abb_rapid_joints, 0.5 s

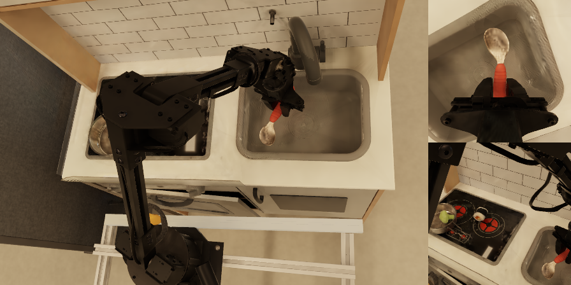R joints -28 31 15 3 43 -5, 296 -162 82, -1 0 -100, 45 89 0, 19. Camera -3 -250 767, 30 28 -91, 8 -96 -27
MoveAbsJ [-28.3,31.4,15.0,3.4,42.7,-4.8], vmax, fine, tool0;
g_MoveTo 18.7;

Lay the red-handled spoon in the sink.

MoveAbsJ [-28.1,41.3,14.5,4.9,33.3,-6.0], vmax, fine, tool0;
g_MoveTo 0.0;
